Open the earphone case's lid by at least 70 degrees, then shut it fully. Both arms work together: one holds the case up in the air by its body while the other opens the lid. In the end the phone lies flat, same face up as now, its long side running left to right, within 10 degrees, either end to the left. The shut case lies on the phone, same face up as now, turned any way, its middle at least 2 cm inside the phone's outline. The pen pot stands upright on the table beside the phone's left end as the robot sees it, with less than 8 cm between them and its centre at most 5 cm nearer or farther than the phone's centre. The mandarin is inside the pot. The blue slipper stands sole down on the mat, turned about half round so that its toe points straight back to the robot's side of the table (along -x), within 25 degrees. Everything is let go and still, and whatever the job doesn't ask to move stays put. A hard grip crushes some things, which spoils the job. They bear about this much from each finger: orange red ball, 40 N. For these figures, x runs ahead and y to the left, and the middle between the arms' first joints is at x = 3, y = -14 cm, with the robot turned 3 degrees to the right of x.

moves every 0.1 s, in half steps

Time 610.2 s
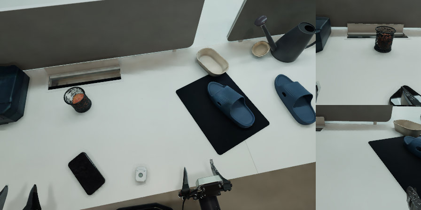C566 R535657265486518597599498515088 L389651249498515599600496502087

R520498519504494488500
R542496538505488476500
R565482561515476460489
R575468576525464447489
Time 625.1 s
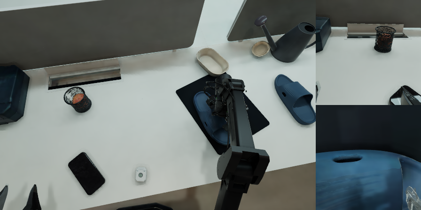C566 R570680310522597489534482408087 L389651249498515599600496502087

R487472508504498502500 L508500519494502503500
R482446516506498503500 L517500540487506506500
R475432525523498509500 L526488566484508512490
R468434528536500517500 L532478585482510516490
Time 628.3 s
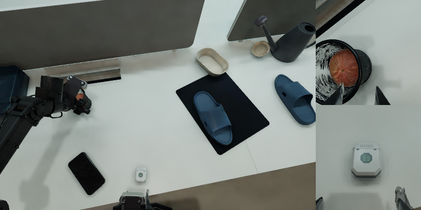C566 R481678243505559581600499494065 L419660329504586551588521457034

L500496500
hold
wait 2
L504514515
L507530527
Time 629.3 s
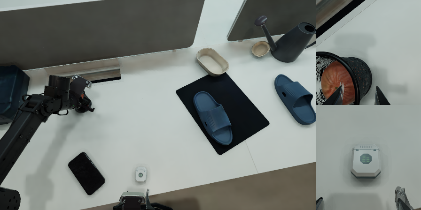C566 R481678243505558581600499494065 L420668335504586551588521457034

L500516514
L499510508
L499508506
L501508504
L501508504
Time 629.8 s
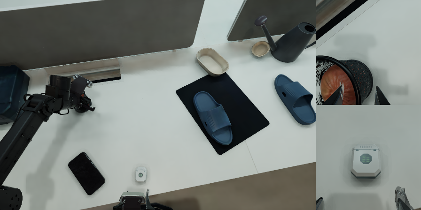C566 R481678243505558581600499494065 L420668335504586551588521457034

L501508504
L502506502
L500504500
hold
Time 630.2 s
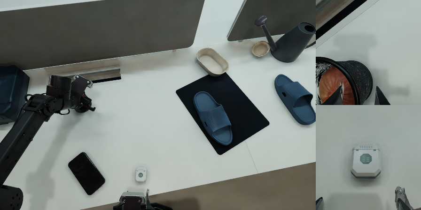C566 R481678243505558581600499494065 L420669336504586551588521457034

hold
hold
hold
hold
L500498500500502500466
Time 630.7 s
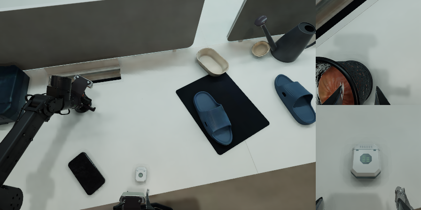C566 R481678243505558581600499494065 L420670336504586551588521457026

L500498500500502500466
L502498500500500500481
L504500499500500498493
L500500500500500498493
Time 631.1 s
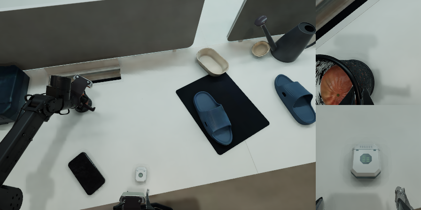C566 R481678243505558581600499494065 L419669336504586551588522457007

L500500500500500500493
L492480481
L483462462
L462460431
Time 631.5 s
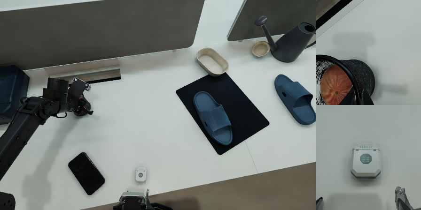C566 R481678243505558581600499494065 L418668329505588548587519455007

L444464416
L436470415510498501494
L441474422512500502494
L449478427510500499494
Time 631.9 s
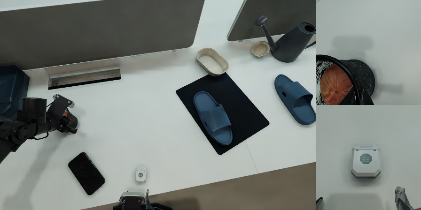C566 R481678243505558581600499494065 L407666309505588547588519456007

L453482429510502499494
L454486434510500501494
L454488436508500503494
L459488442508502501494
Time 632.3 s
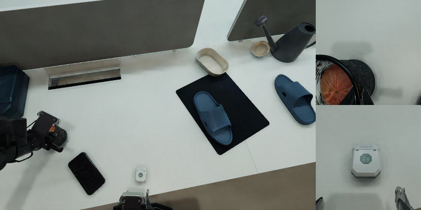C566 R481678243505558581600499494065 L398665294505588548588519457007

L460490447508502501494
L466494453508502501494
L467496456508502503494
L472498464508502503494
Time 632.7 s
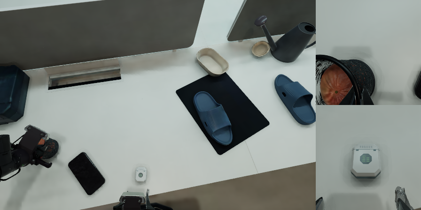C566 R481678243505558581600499494065 L391666282505587549588519457006

L476500471506500501494
L484508484506500501494
L489516493506502501494
L494514503508502501494
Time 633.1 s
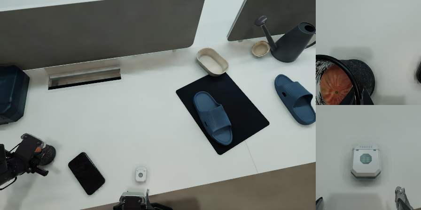C566 R481678243505558581600499494065 L389669277506587550588519457007

L495510509508500501494
L497508506
L499506504
L500506500
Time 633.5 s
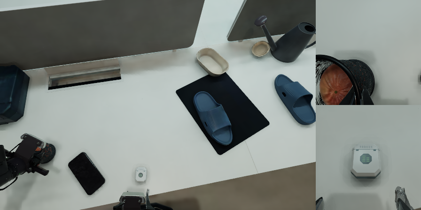C566 R481678243505558581600499494065 L388669278505585552588521457007

L500506500
L500506500
L500506500
L500506500
L500506500
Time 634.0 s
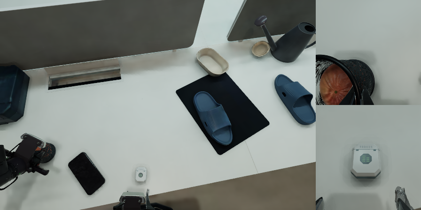C566 R481678243505558581600499494065 L388669278505585553588521457007

L500506498
L500504498
L501504496
L501504496
L501504496498500500525
L501504496498500500525
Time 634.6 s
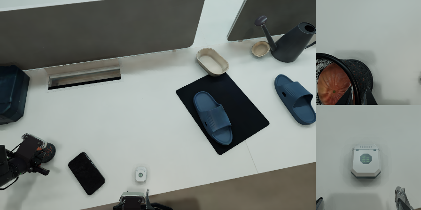C566 R481678243505558581600499494065 L388670278506586551588521456020

L498500500498500502518
L497490506
L497490506
L498494504
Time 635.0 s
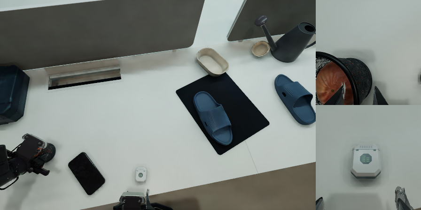C566 R481678243505558581600499494065 L388670278506586551588520456030

L498496502
L497478490
L497458477
L508454469500490498505
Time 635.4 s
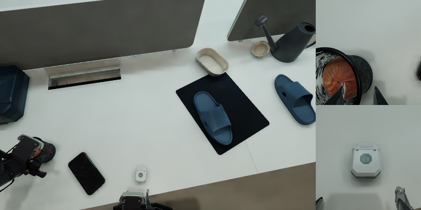C566 R481678243505558581600499494065 L388665276505585552588521457031

L516462466497478496505
L539482465493456489513
L550492468494440487511
L558500469494428485516
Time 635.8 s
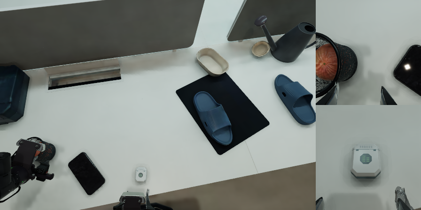C566 R481678243505558581600499494065 L397661269496587549597515480047

L556504469492422485511
L558510469494420483517
L561518467492420485512
L567534466492422485517
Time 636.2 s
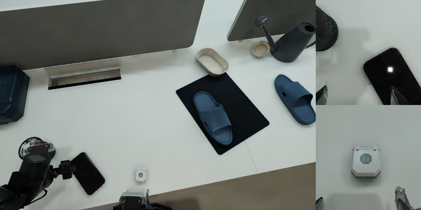C566 R481678243505558581600499494065 L411663264484590540597506524069

L573550465494422487511
L567560466495432489512
L560560471499442492507
L541546481501458496507
